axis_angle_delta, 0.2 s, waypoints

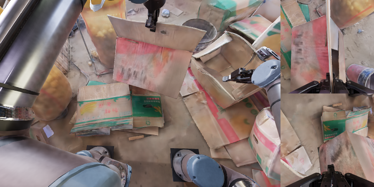R 381 -384 485, 32 52 -79, 2 83 56, 0. L 540 -37 623, 23 -6 -97, 93 -29 24, 5. Camera 82 0 945, 42 3 -91, 3 -100 -1

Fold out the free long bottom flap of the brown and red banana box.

right position: 0.0 0.0 0.1; rotation: -0.21 -0.89 0.41 0.1; gripper: 0.0
left position: -1.1 2.0 -0.1; rotation: 0.05 0.07 -1.00 8.7; gripper: 0.0
